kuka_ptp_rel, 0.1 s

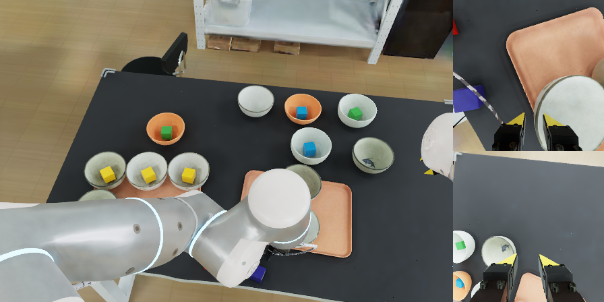R joints 70 -40 -80 112 3 44 69, 648 -433 177, 25 6 -97, -93 -25 -26, 25. L joints -59 -70 37 108 -2 67 -98, 454 -115 61, 24 -11 -97, 87 -41 26, 25. Camera 89 -15 940, 57 7 -82, 13 -99 0

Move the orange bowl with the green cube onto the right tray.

R: GRIP(24.7)
L: PTP_REL {A1 -1.10, A2 1.81, A3 0.70, A4 0.40, A5 0.14, A6 -1.71, A7 0.08}
L: GRIP(25.4)
